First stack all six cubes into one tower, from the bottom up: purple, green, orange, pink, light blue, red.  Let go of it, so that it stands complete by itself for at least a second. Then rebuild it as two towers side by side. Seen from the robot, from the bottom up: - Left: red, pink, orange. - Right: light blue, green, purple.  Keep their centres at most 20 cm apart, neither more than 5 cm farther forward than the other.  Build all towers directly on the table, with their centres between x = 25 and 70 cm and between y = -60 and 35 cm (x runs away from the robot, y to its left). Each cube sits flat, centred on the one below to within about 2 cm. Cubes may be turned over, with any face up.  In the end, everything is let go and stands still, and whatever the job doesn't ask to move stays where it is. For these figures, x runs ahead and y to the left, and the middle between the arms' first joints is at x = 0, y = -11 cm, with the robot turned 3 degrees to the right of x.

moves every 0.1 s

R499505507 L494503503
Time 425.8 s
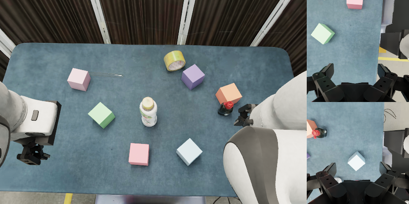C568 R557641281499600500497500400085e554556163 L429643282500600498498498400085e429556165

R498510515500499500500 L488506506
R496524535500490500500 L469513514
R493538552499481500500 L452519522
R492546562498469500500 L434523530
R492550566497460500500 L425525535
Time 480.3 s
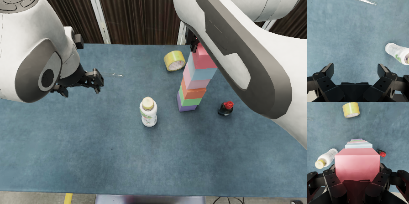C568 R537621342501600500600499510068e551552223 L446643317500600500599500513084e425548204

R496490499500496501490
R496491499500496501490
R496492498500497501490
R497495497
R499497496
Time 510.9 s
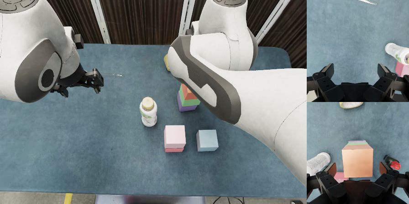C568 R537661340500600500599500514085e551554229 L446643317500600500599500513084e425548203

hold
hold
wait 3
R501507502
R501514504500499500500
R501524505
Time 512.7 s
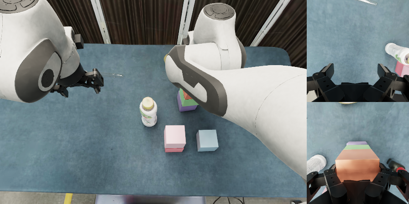C568 R536673342500600498599500515066e550557235 L446643317500600500599500513084e425548203

R489462471503500501460
R480457448502501501460
R473458428502503501490
R468470414501507501490
R466483406501510501490
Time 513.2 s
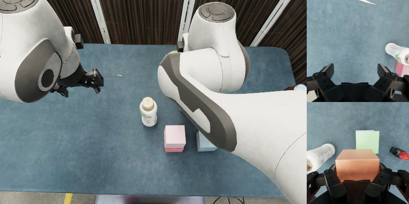C568 R529660326501600499599500514066e550551220 L446643317500600500599500513084e425548203

R468500407501511501490
R470513411502511501490
R478524428503509501490
R485532446504506501490
R493530467504505502490
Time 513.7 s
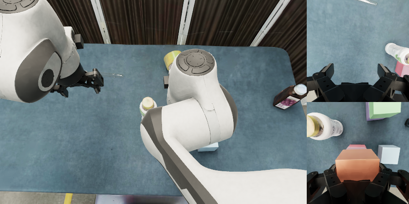C568 R519665301502600497600498507066e551548202 L446643317500600500599500513084e425548203

R498525482504504502490
R500515491504504502490
R499508496503504502490
R499505497503504502490
R498504498503503502490
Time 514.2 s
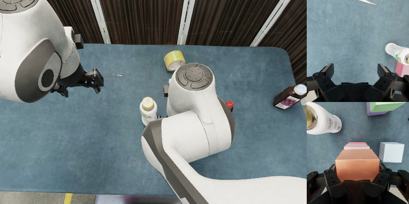C568 R520670298502600497600498506066e551548201 L446643317500600500599500513084e425548203

R498504498503503502490
R499504498503503502490
R499503497502503501490
R500502496
R501500497
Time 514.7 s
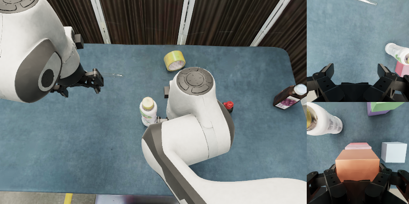C568 R519671297500600499600500503066e551548201 L446643317500600500599500513084e425548203

R502498499
R502497500
R501498500
hold
hold
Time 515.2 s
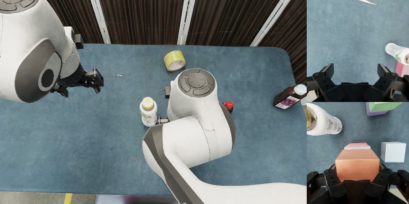C568 R519670297500600500600500503066e551548200 L446643317500600500599500513084e425548203

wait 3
R500503502
R500505504498500500490
R499508505
R499511506497500499490
R499511507
R498509508
R498506509499500500519
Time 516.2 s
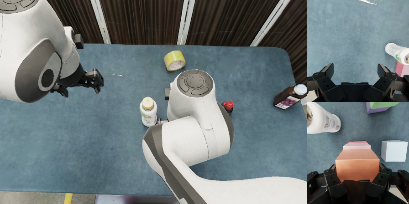C568 R519673296501600498600500503066e550548201 L446643317500600500599500513084e425548203

R498503509499500500519
R499494508499500500519
R499486508499500500512
R500472510
R502459510
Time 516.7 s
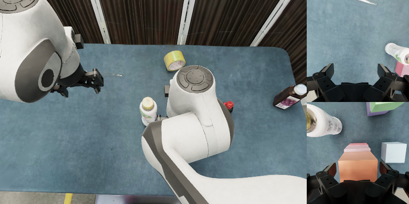C568 R519671298500600498600500503085e550548202 L446643317500600500599500513084e425548203

R511457527
R520460544499498500500
R531482564498495500500
R538504578497492499500
R540529583496491498500
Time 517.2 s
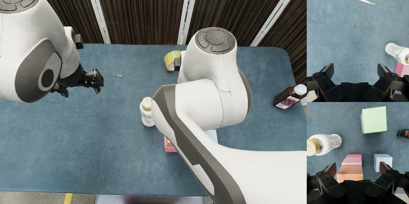C568 R526658315498600502600502505085e551549207 L446643317500600500599500513084e425548203

R538547584496490498500
R530555575497491498500
R524555566499493498500
R516545548500495498500
R510534534500496498500
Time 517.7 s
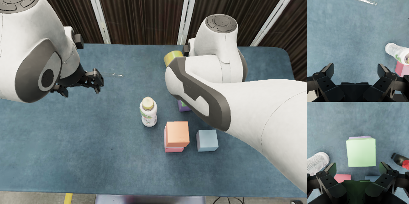C568 R535675336498600500599502510085e550555232 L446643317500600500599500513084e425548203

R506519522500496498500
R505508515500496498500
R505502512501497498500
R505501510501497498500
R506502509500497498500
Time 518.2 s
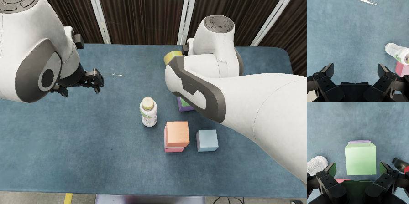C568 R535678339498600500599502511085e550557236 L446643317500600500599500513084e425548203

R506502508500497498500
R505503507500498498500
R504504505
R501503503
R499502501
